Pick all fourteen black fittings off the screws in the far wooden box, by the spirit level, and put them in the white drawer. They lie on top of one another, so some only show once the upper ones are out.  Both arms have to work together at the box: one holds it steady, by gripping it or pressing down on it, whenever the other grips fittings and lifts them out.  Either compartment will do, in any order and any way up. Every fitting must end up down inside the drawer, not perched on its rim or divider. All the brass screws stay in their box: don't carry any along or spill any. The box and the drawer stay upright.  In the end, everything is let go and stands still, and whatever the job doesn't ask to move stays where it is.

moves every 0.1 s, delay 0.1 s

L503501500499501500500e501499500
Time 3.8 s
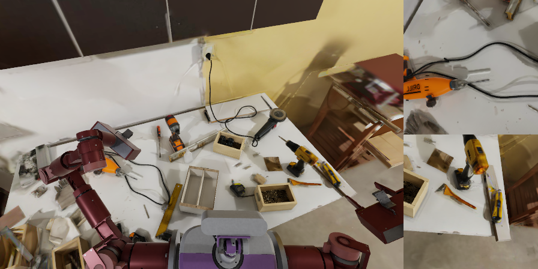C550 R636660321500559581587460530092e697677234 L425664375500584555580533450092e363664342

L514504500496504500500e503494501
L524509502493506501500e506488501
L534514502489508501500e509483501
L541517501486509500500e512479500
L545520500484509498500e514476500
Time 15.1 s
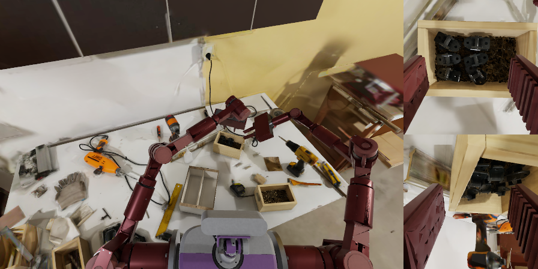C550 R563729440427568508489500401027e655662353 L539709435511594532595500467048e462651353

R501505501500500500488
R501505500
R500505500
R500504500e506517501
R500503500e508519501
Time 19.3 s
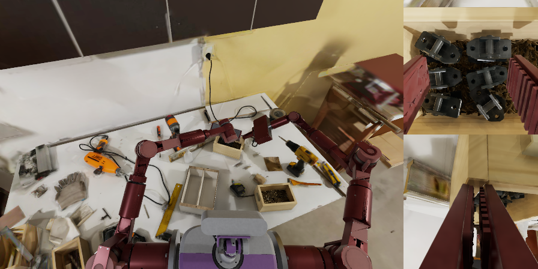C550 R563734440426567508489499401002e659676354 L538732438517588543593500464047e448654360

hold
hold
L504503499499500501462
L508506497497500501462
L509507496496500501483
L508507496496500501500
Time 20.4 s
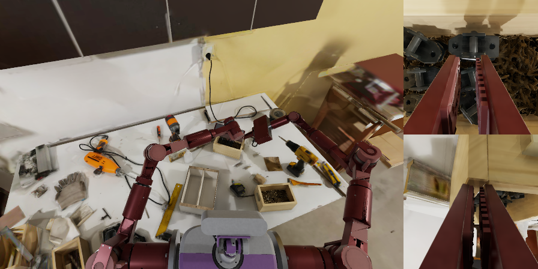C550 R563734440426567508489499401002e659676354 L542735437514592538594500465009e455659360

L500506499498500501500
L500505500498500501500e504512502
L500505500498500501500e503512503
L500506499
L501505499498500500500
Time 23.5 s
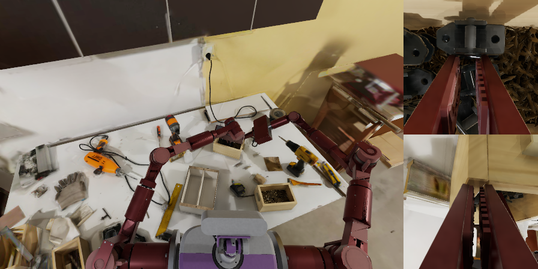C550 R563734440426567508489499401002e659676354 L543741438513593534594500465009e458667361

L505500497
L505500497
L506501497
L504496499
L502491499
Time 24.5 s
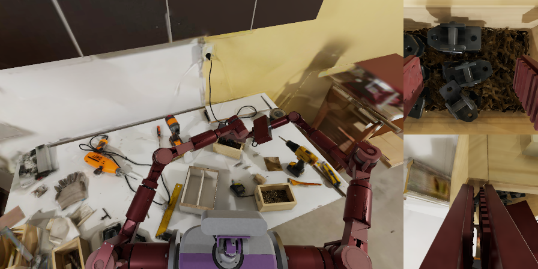C550 R563734440426567508489499401002e659676354 L546734436512593534594500465059e461665359

L501497500
hold
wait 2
L502503499
L504506499499500500500
L503511499
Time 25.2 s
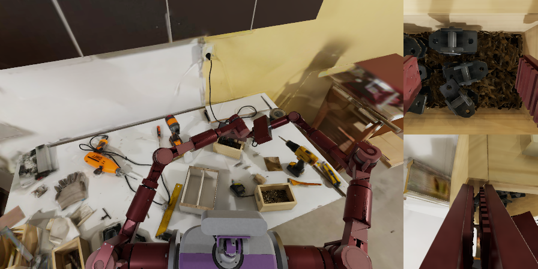C550 R563734440426567508489499401002e659676354 L547734435513593534594500465059e462665359

L501514499499500500500
L499513501
L498512501
L497511501
L497509501
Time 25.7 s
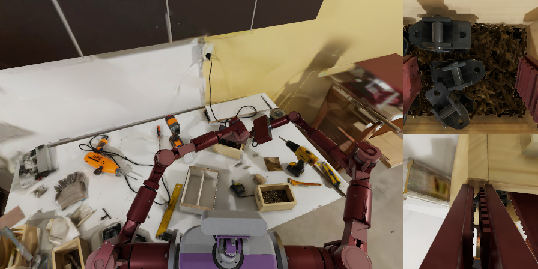C550 R563734440426567508489499401002e659676354 L547740435513594533594500465059e463667360

L499508500
L500508500
L500508500
L500507500
L500506500
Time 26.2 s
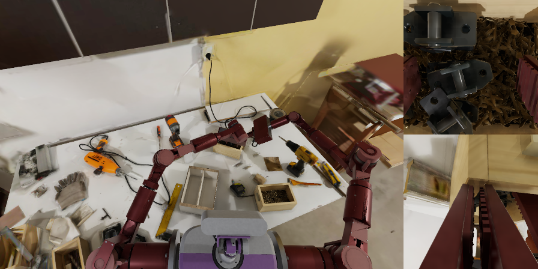C550 R563734440426567508489499401002e659676354 L547744435513594533594500465059e462669360

L501504500
L503502499
L504500498
L504500498
L504501498
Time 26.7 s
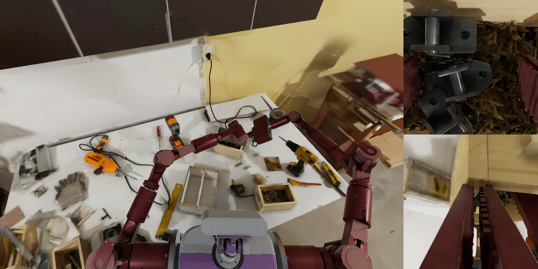C550 R563734440426567508489499401002e659676354 L547745436513593534594500465059e462669360

L504501498
L502497498
L501493499
L498494501e500503501
L495498502e497504502
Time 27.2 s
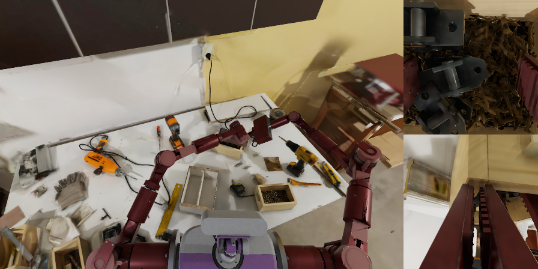C550 R563734440426567508489499401002e659676354 L549744434512594533593500465059e463670360

L495501502
L496502502
L498504501
L498506501
L499508501
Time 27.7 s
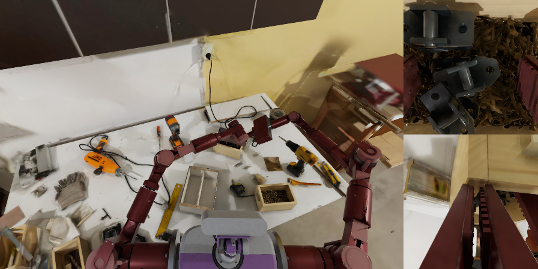C550 R563734440426567508489499401002e659676354 L547744435513594533594500465059e462670361

L498508501
L499505500499500500460
L500501500499500501460
L500500500500500500461
L500500500500500500461
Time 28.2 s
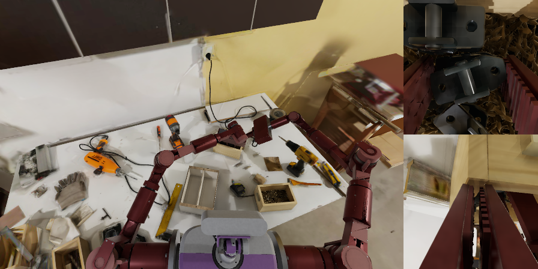C550 R563734440426567508489499401002e659676354 L546747436512594532594500465039e462672361

L500500500500500500461
L500493500
L500486500
L499466500506500498490
L498449499512500496490
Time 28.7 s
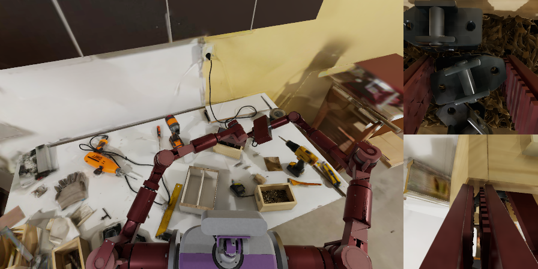C550 R563734440426567508489499401002e659676354 L546743435512593533594500465039e460669361

L490453489510500497490
L485465476506500499490
L491481484503501499490
L497494497
hold
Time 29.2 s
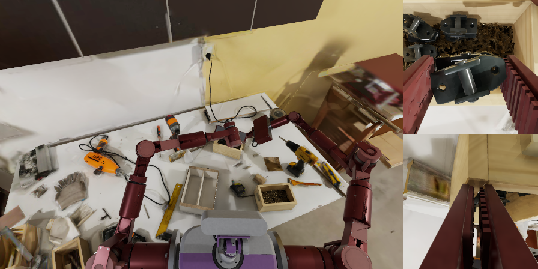C550 R563734440426567508489499401002e659676354 L543725429518588544593499464039e446653360

hold
hold
L497499497e499497499
L490499490498499501490e492491497
L479499481497498501490e482483495
L469500470496497501490e471475492
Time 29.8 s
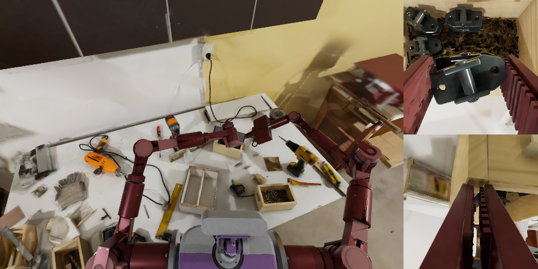C550 R563734440426567508489499401002e659676354 L540726426516589543594500465039e443650359

L459501462494496501490e464470488
L452502454493496502490e460468483
L446504447492495502490e457468479
L444506442492494502490e456469476
L444507441492494502490e457473474
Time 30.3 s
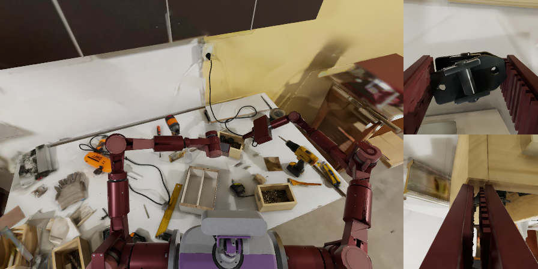C550 R563734440426567508489499401002e659676354 L512729400509595531597499474039e422634351

L448507443492494502490e461477474
L455507449493494502490e468482477
L467506460495495501490e476488482
L480503477497497500490e485493489
L492501492e494497495
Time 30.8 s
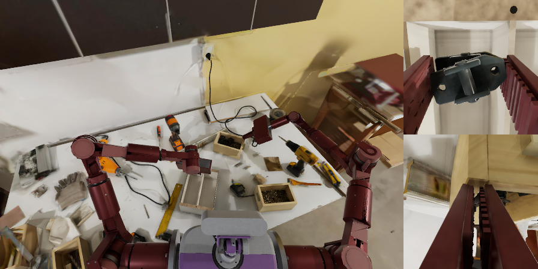C550 R563734440426567508489499401002e659676354 L492732378504598521598500482039e407626342

L499500498
hold
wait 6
L500514503e505503505
L499543505501500501490e513511515
L499565500e519518523
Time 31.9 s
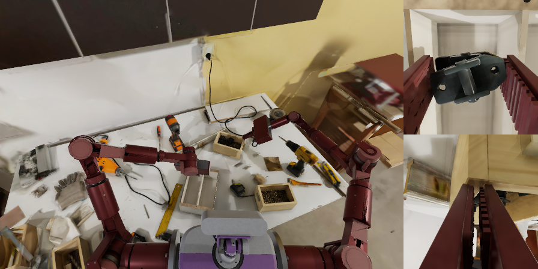C550 R563734440426567508489499401002e659676354 L491737378504598521599499483039e407626342

L500555494e516516519
L500525495e507507508
L500505499
hold
hold
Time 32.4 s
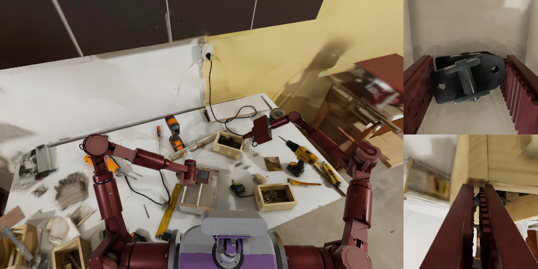C550 R563734440426567508489499401002e659676354 L490754376503598521599501483039e412630348

hold
L500499500499501500514
L500499500499501499509
L500477500500500499506
L500455500
L501445500
L500445500
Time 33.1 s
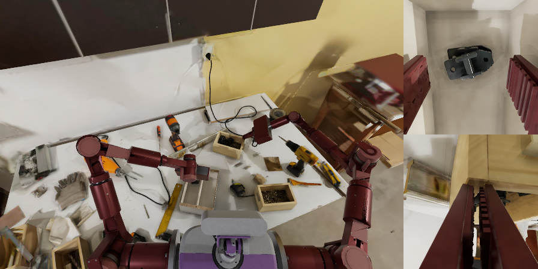C550 R563734440426567508489499401002e659676354 L490739376504598520598500482047e408628345

L500468501e491497494
L501491501e496503501
hold
hold
hold
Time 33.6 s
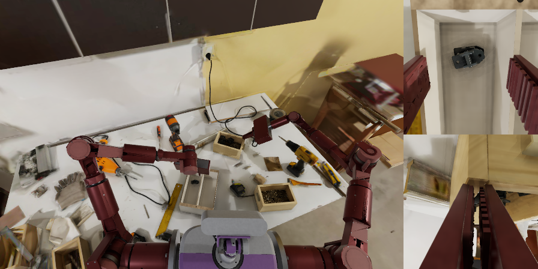C550 R563734440426567508489499401002e659676354 L491731377504598521598499482047e406627343

L503500505e503501502
L512499518501501499500e510504507
L524498536503503498500e518509514
L534498552505504497500e527514520
L541499563506504497500e533519524
L543501569507505498500e538524525
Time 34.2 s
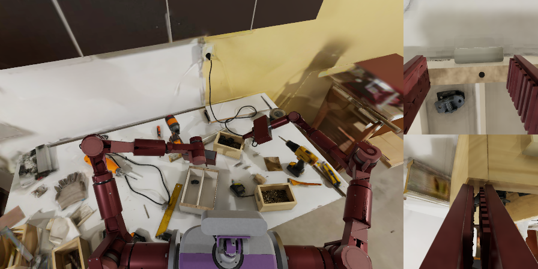C550 R563734440426567508489499401002e659676354 L503729394509596526597497478047e413631348

L543502570508506498500e540528524
L541503569508505498500e540530522
L537505564508505499500e539531519
L532506555508505500500e536529515
L526505544507503500500e530526511
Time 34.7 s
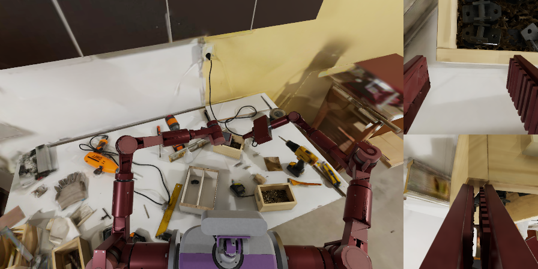C550 R563734440426567508489499401002e659676354 L524730429515591539595498468047e433645358

L519504532505502500500e522520507
L511503518503502500500e513512504
L504501507e505504501
hold
hold
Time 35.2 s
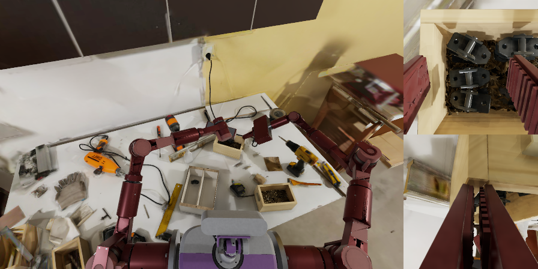C550 R563734440426567508489499401002e659676354 L531731441517588544594500465047e442652361

hold
hold
L499506500496500501462
L498512501493500502462
L500511500495500502483
L501511499496500501500
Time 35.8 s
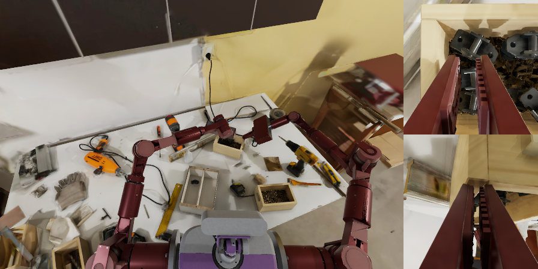C550 R563734440426567508489499401002e659676354 L531734442514591539594501465009e445656362

L501514499495500501500
L500515500494500502500
L501511499496500502500
L501508499
L500508500
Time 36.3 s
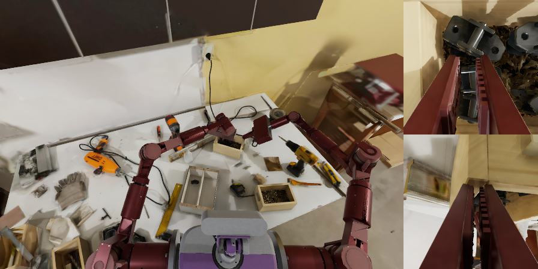C550 R563734440426567508489499401002e659676354 L531740441512594533593501464009e450662363

L500507500
L500507500
L502504499
L505501498
L505500498e502506501
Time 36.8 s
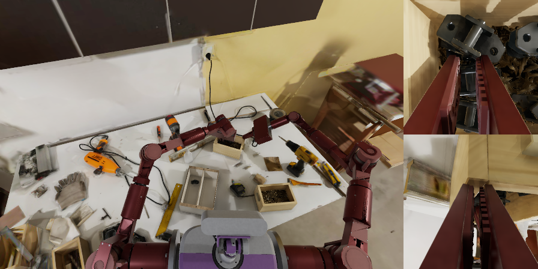C550 R563734440426567508489499401002e659676354 L532741442512594533594500465009e450663363

L505500497e502506501
L505501497
L506501497
L504496498
L502491499
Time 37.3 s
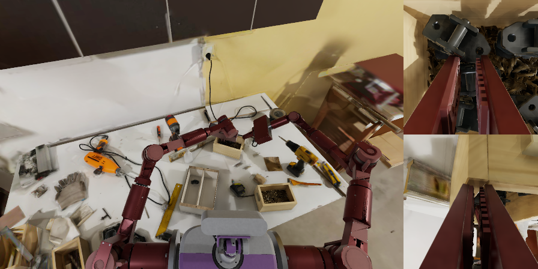C550 R563734440426567508489499401002e659676354 L534741441512594533594501465009e451664363

L502487500500500499540
L504484500501500499540
L504483499501500500529
L504484498501500500510
L503491499
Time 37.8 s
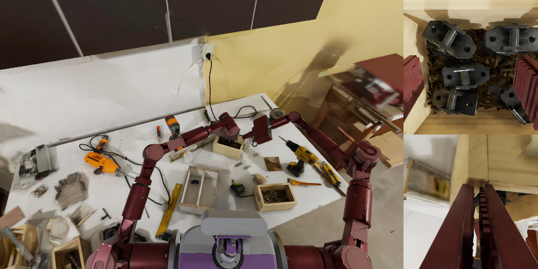C550 R563734440426567508489499401002e659676354 L535735440512593534593500465057e453662362

L501497500
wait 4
L500504500
L501506500499500500500
L500510500
L499514500
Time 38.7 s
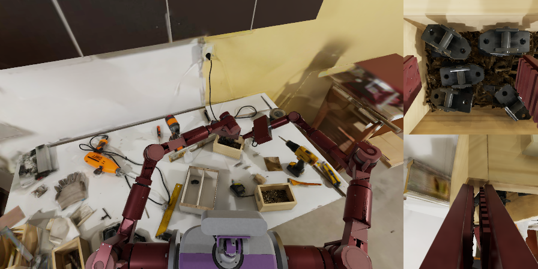C550 R563734440426567508489499401002e659676354 L536734440513593533594500465058e453661361

L498514500499500501500
L497512501
L496510502
L497509501
L499509500
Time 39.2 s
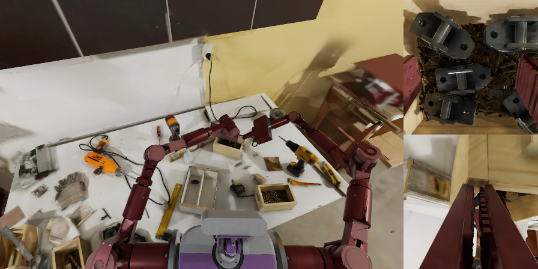C550 R563734440426567508489499401002e659676354 L535741440512594532593500464058e453664362

L500510500
L500510500
L500511500
L500511500
L499506500500500500460
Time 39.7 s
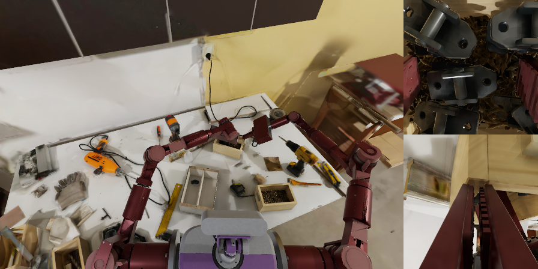C550 R563734440426567508489499401002e659676354 L535746440512594532593500464058e453666363

L499501500500500500460e497505502
L500500501500500500460e498505502
L501501500500500500460
L500500500500500500460
L500493500
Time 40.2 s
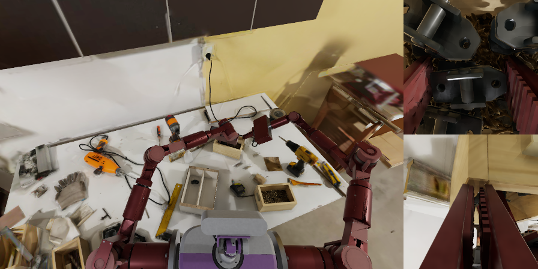C550 R563734440426567508489499401002e659676354 L535747440512594533593501464040e452667363

L500486500
L501467498506500498490
L502449498511500496490
L496453486510500497490
L491465473506500498490
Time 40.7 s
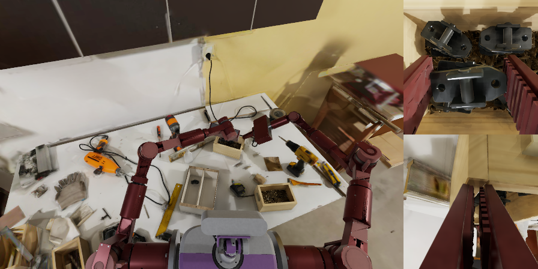C550 R563734440426567508489499401002e659676354 L535730437515589543594500465040e446657362

L493482481
L497494496
hold
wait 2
L500500494e498496498
L500500476497499499490e495486493
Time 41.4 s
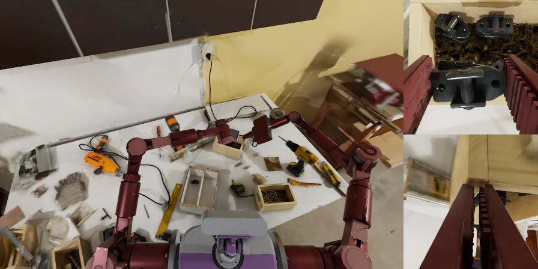C550 R563734440426567508489499401002e659676354 L533725432517588544594500465040e439648359

L498500453494498499490e492474487
L492500436492497500490e488464480
L483504424490496502490e487459474
L472508418489494503490e485458470
L464510421490492504490e484461468
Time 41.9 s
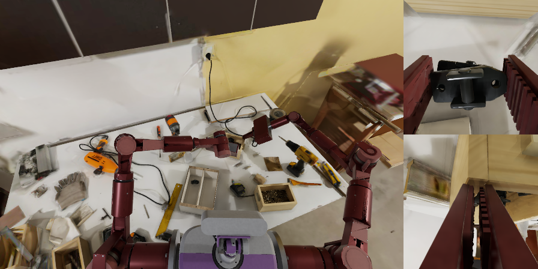C550 R563734440426567508489499401002e659676354 L527728401513594531596496471040e434634351

L461510430491492505490e486466469
L466508445493493504490e489474474
L478505467497495503490e493484484
L491501489e497494493
L498500498
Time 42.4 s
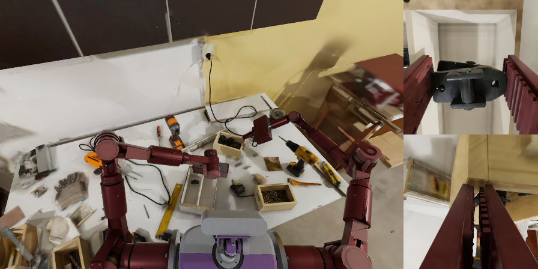C550 R563734440426567508489499401002e659676354 L511732373503598521598500482040e428621339

hold
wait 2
L500514502e503504504
L501543504e515511512
L500565500e524516516
L498555495e521513512
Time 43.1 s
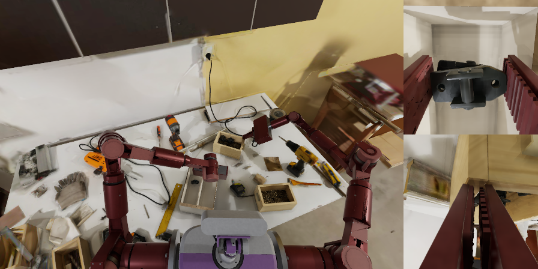C550 R563734440426567508489499401002e659676354 L511743375504598522599500483040e431623341

L498524497e509506505
L499505500
hold
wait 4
L500499500500500500514
L500499500500500500507
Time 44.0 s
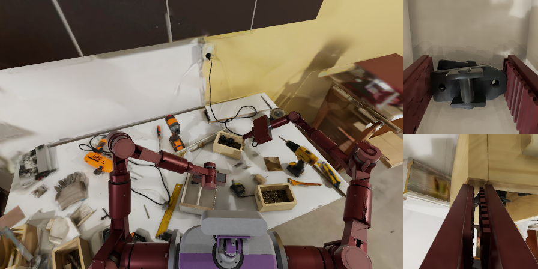C550 R563734440426567508489499401002e659676354 L510754373503598521598501483041e436625344

L500477500500500500505
L501455500
L501445501
L500445500
L501468500
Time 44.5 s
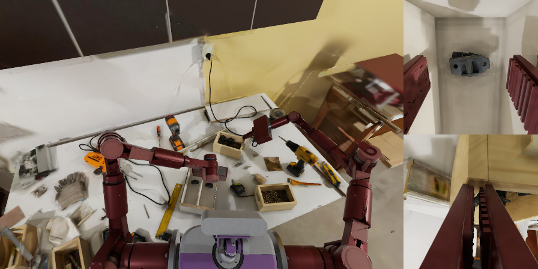C550 R563734440426567508489499401002e659676354 L510737373503598521598501482047e430622341

L501491500
hold
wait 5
L504499505500501499500e500503503
L514498520501502498500e504508509
L525497538503504496500e511515516
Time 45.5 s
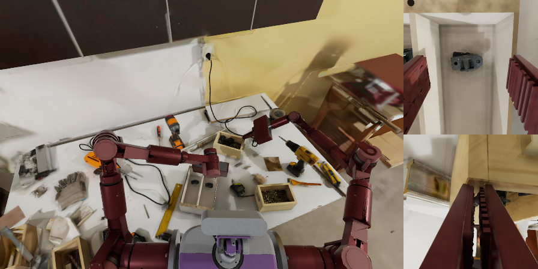C550 R563734440426567508489499401002e659676354 L512730375505598521598499481047e428622340

L534497554506505496500e516522522
L538497566507505496500e522529526
L538499574508506496500e524535527
L534500578509505496500e525538526
L528503577509505498500e526540524
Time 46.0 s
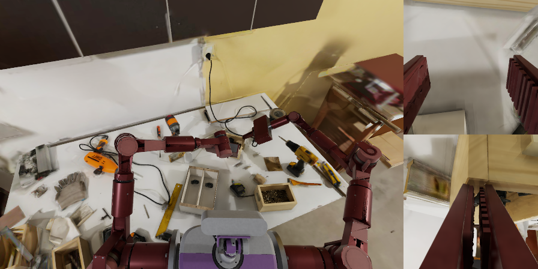C550 R563734440426567508489499401002e659676354 L531728408515594532596495471047e438635351

L520506572509504499500e525541520
L513508563509502500500e522538516
L508508552507502501500e520533512
L504506538505502501500e516526508
L501504522503500501500e509515504
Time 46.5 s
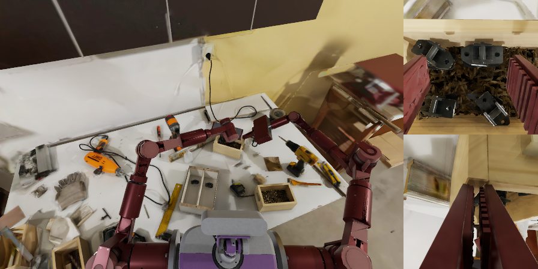C550 R563734440426567508489499401002e659676354 L540730441518587545594499465047e449653359

L501503508e504506501
hold
hold
hold
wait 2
L504503499501500499462
